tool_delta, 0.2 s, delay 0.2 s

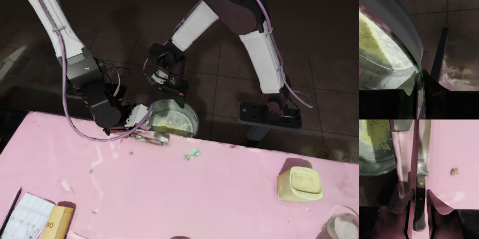R -166 607 293, 42 90 -14, -21 -5 -98, 17. L 6 697 461, -10 95 -28, 37 30 88, 6. Camera 637, 0 87 49, 100 0 0

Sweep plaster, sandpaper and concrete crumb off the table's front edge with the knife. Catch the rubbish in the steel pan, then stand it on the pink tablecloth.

R506453497495499504483 L500500500500500500494
